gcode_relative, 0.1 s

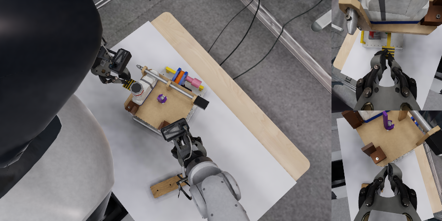R 288 -83 189, 22 72 -65, 97 -24 6, 0. L 278 165 149, 33 -67 -67, -92 -39 -6, 0. Camera 142 -192 1115, 17 20 -96, 76 -65 0

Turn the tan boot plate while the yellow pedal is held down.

T1 G91 G1 X-5.0 Y1.4 Z0.0
